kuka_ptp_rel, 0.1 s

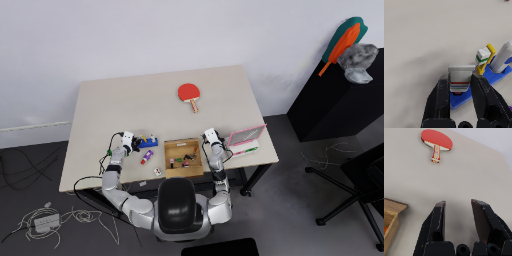R joints -32 -18 0 -11 -22 63 27, 416 -168 127, 92 6 -38, 20 -91 35, 30. L joints -57 61 -68 43 -77 11 -26, 427 235 80, 79 -36 -50, -41 -91 1, 21. Camera -134 -40 1051, 54 -2 -84, -5 -100 -1

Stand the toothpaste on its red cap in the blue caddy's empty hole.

R: GRIP(30.3)
L: PTP_REL {A1 0.32, A2 -0.62, A3 -0.11, A4 0.76, A5 0.09, A6 -0.50, A7 -0.16}
L: GRIP(0.0)
